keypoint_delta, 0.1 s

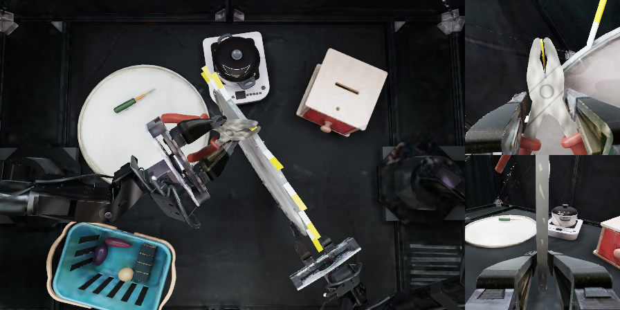R 148 708 -82, -53 15 83, 84 -2 54, 10. L -5 519 79, 85 1 52, 44 53 -72, 34. Camera 857, 1 100 9, 100 -1 0

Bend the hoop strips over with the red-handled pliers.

R500500501507499504490499493 L490503494486482523515518474
